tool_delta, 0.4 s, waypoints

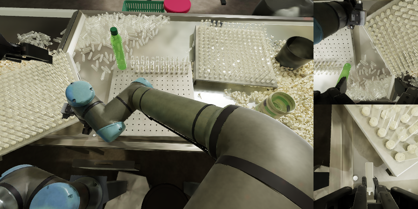R -296 669 218, -27 96 2, 10 0 100, 13. L -347 336 304, 3 88 48, -100 2 4, 87. Camera 747, 1 90 43, 100 -1 0

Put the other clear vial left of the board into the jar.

R490506447500500500487 L500500500500500500501
